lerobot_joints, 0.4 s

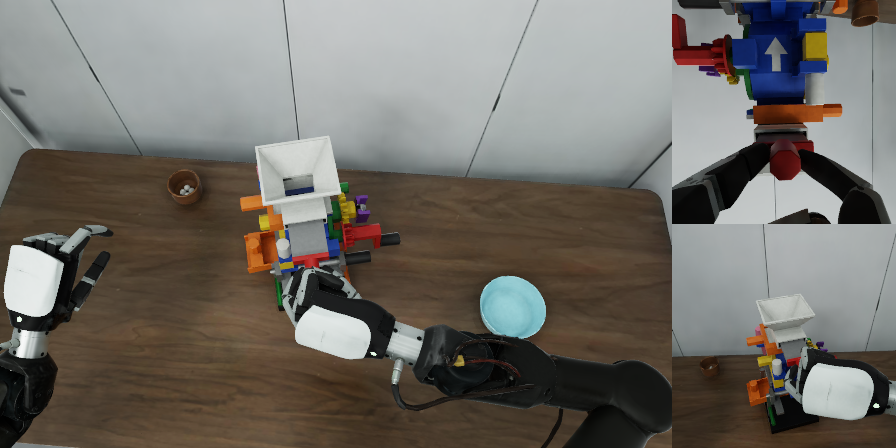R joints -57 -49 59 -42 -93 -5 12, 374 -1 288, 93 28 -24, -28 96 3, 18, tips -2 136 179, -6 172 175, -16 123 108, -30 128 112, -51 130 118. L joints 3 64 -16 -29 22 17 33, 407 321 246, 67 -45 -59, 54 -25 80, 29, tips 46 138 168, 44 184 164, 39 129 100, 54 131 101, 76 130 103. Camera 102 -56 1005, 44 4 -90, 8 -100 0
{"right_j1.pos": -56.9, "right_j2.pos": -49.2, "right_j3.pos": 58.5, "right_j4.pos": -42.1, "right_j5.pos": -93.4, "right_j6.pos": -4.6, "right_j7.pos": 12.3, "right_grip.pos": 19, "right_thumb_x.pos": -1.6, "right_thumb_y.pos": 136.1, "right_thumb_z.pos": 179.3, "right_index_x.pos": -5.7, "right_index_y.pos": 172.0, "right_index_z.pos": 175.2, "right_middle_x.pos": -16.2, "right_middle_y.pos": 122.8, "right_middle_z.pos": 108.5, "right_ring_x.pos": -29.8, "right_ring_y.pos": 128.3, "right_ring_z.pos": 112.1, "right_little_x.pos": -51.0, "right_little_y.pos": 129.9, "right_little_z.pos": 118.1, "left_j1.pos": 3.0, "left_j2.pos": 63.9, "left_j3.pos": -16.0, "left_j4.pos": -28.7, "left_j5.pos": 22.4, "left_j6.pos": 17.0, "left_j7.pos": 33.2, "left_grip.pos": 29, "left_thumb_x.pos": 46.4, "left_thumb_y.pos": 137.8, "left_thumb_z.pos": 167.7, "left_index_x.pos": 44.3, "left_index_y.pos": 184.2, "left_index_z.pos": 163.7, "left_middle_x.pos": 39.4, "left_middle_y.pos": 128.6, "left_middle_z.pos": 100.3, "left_ring_x.pos": 54.3, "left_ring_y.pos": 130.8, "left_ring_z.pos": 101.3, "left_little_x.pos": 76.0, "left_little_y.pos": 130.2, "left_little_z.pos": 103.0}

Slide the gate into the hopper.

{"right_j1.pos": -57.7, "right_j2.pos": -48.6, "right_j3.pos": 58.3, "right_j4.pos": -39.1, "right_j5.pos": -92.7, "right_j6.pos": -4.4, "right_j7.pos": 10.0, "right_grip.pos": 0, "right_thumb_x.pos": -1.6, "right_thumb_y.pos": 136.0, "right_thumb_z.pos": 179.3, "right_index_x.pos": -5.7, "right_index_y.pos": 171.7, "right_index_z.pos": 175.2, "right_middle_x.pos": -16.2, "right_middle_y.pos": 122.9, "right_middle_z.pos": 108.4, "right_ring_x.pos": -29.8, "right_ring_y.pos": 128.3, "right_ring_z.pos": 112.1, "right_little_x.pos": -51.0, "right_little_y.pos": 129.9, "right_little_z.pos": 118.1, "left_j1.pos": 3.0, "left_j2.pos": 63.9, "left_j3.pos": -16.0, "left_j4.pos": -28.7, "left_j5.pos": 22.4, "left_j6.pos": 17.0, "left_j7.pos": 33.2, "left_grip.pos": 35, "left_thumb_x.pos": 46.0, "left_thumb_y.pos": 138.7, "left_thumb_z.pos": 167.5, "left_index_x.pos": 44.2, "left_index_y.pos": 184.2, "left_index_z.pos": 163.7, "left_middle_x.pos": 39.4, "left_middle_y.pos": 128.6, "left_middle_z.pos": 100.3, "left_ring_x.pos": 54.3, "left_ring_y.pos": 130.8, "left_ring_z.pos": 101.3, "left_little_x.pos": 76.0, "left_little_y.pos": 130.2, "left_little_z.pos": 103.0}
